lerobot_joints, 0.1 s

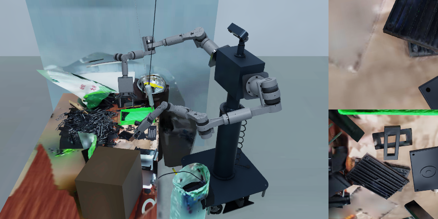R joints -32 59 60 -63 72 91 134, 605 -263 143, 8 25 -97, -96 27 -1, 78. L joints 10 98 -8 -55 -46 50 -59, 626 -53 53, 54 -30 -78, -53 -85 -5, 79. Camera 946 1414 1274, -28 -78 -56, -94 34 0
{"right_j1.pos": -31.7, "right_j2.pos": 59.2, "right_j3.pos": 60.4, "right_j4.pos": -62.9, "right_j5.pos": 72.4, "right_j6.pos": 90.6, "right_j7.pos": 133.9, "right_grip.pos": 97, "left_j1.pos": 10.4, "left_j2.pos": 97.6, "left_j3.pos": -7.9, "left_j4.pos": -54.5, "left_j5.pos": -45.9, "left_j6.pos": 49.6, "left_j7.pos": -58.7, "left_grip.pos": 98}

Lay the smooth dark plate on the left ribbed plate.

{"right_j1.pos": -32.0, "right_j2.pos": 59.3, "right_j3.pos": 60.2, "right_j4.pos": -62.9, "right_j5.pos": 72.4, "right_j6.pos": 90.7, "right_j7.pos": 133.8, "right_grip.pos": 100, "left_j1.pos": 11.4, "left_j2.pos": 96.5, "left_j3.pos": -8.1, "left_j4.pos": -59.4, "left_j5.pos": -37.2, "left_j6.pos": 54.3, "left_j7.pos": -70.4, "left_grip.pos": 100}
